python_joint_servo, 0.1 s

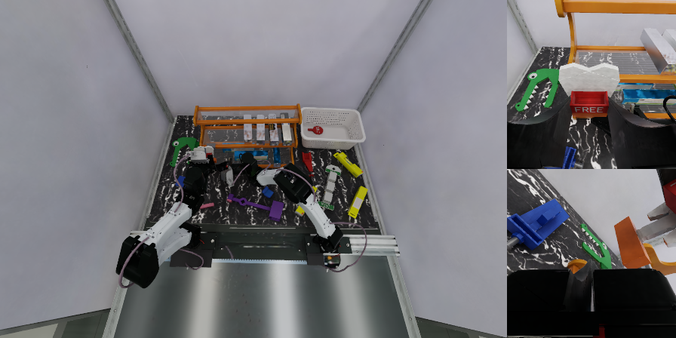R joints 48 141 86 53 -44 -55, 344 233 108, -4 100 -1, 59 4 81, 0. L joints -22 53 23 26 -24 -2, 331 249 225, 100 5 -4, 5 -100 1, 47. Camera -152 17 975, 49 2 -87, 3 -100 -1
right.servo_j([0.846, 2.455, 1.503, 0.933, -0.765, -0.960])
right.gripper.move(0.000)
left.servo_j([-0.379, 0.917, 0.406, 0.458, -0.419, -0.031])
left.gripper.move(0.047)

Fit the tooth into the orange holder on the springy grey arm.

right.servo_j([0.848, 2.406, 1.468, 0.931, -0.764, -0.979])
left.servo_j([-0.377, 0.920, 0.401, 0.439, -0.410, -0.023])
left.gripper.move(0.003)
